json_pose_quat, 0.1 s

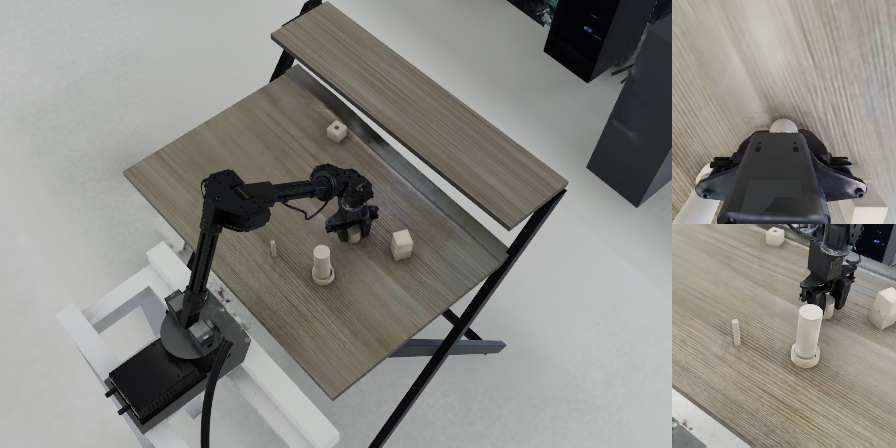R 350 -7 28, 1 -2 -100, 93 -38 2, 28. Camera -183 -590 1283, 35 41 -84, 76 -65 -1
{"arm": {"position": [0.350, -0.007, 0.028], "rotation": [0.010, 0.830, 0.558, -0.001], "gripper": 0.028}}

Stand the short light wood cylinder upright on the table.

{"arm": {"position": [0.350, -0.007, 0.024], "rotation": [0.007, 0.830, 0.558, -0.005], "gripper": 0.000}}
